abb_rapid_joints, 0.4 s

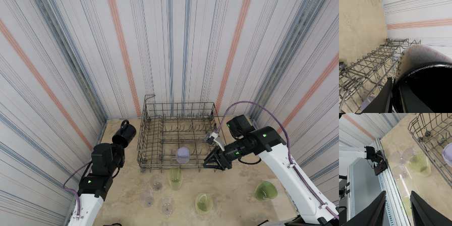R joints 22 85 97 -84 -49 -24, 217 -85 330, -8 78 -62, 78 -34 -53, 34. L joints -3 55 51 -23 0 -88, 334 287 278, 89 -3 -46, 45 -8 89, 9. Camera -57 44 898, 70 2 -72, -1 -100 -3
T_ROB_R: MoveAbsJ [21.9,84.8,97.4,-83.8,-48.8,-23.7], vmax, fine, tool0;
T_ROB_R: g_MoveTo 33.7;
T_ROB_L: MoveAbsJ [-3.2,55.3,50.8,-22.6,-0.2,-87.5], vmax, fine, tool0;
T_ROB_L: g_MoveTo 9.2;

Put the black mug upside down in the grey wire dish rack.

T_ROB_R: MoveAbsJ [15.4,90.7,100.4,-88.3,-64.7,-14.6], vmax, fine, tool0;
T_ROB_R: g_MoveTo 34.1;
T_ROB_L: MoveAbsJ [-9.5,50.9,39.8,7.7,9.3,-84.1], vmax, fine, tool0;
T_ROB_L: g_MoveTo 0.0;
